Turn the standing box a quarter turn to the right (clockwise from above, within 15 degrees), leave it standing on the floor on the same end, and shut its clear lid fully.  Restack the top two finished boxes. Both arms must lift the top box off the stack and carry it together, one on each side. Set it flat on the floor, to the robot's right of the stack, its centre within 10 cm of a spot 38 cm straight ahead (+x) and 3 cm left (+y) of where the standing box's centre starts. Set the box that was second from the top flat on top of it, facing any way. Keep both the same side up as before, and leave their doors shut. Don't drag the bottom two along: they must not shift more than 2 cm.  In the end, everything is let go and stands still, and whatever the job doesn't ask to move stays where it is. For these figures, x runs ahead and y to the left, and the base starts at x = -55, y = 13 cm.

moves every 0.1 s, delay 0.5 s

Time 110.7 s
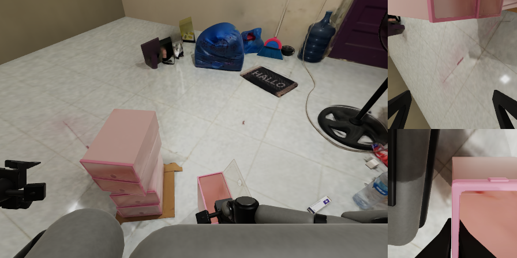C546 R524692309493600499482499598005e585593268 L374636327508566574493575434089e418583226

R481499503500519500497
R483499503500518500497
R487499501499511501496
R490499502499510501497
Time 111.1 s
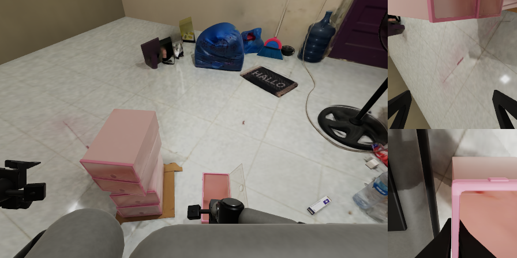C546 R517691309492600502509498600005e577600264 L374636327508566574493575434089e418583226

R493499504500511500497
R492499506501511499496
R492499502500507500497
R493499502499507500496
